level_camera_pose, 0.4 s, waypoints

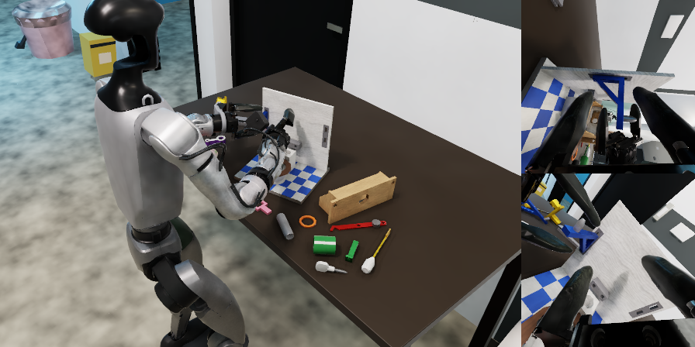R 54 631 1060, 16 5 99, 57 -82 -5, 71. L -10 651 1112, 94 11 33, 8 -99 11, 56. Camera 783, 0 60 80, 100 0 0
R513658515516505599557418495071 L497663528594511533508401511056

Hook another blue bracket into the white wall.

L488661525594510533507401511057
